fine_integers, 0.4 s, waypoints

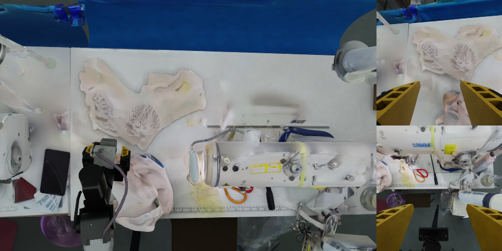R 274 -278 304, 48 0 -88, 0 -100 0, 94. L 568 271 117, 66 -6 -75, -9 -100 0, 71. Camera 677 148 1107, -4 -11 -99, 1 -99 11
27435,-27759,30416,30396,-47,7825,9400,56795,27065,11664,29063,-1248,10980,7126

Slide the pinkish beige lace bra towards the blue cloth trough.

27437,-27757,30429,30394,-48,7835,9400,60883,17095,9909,28933,-52,12100,7026
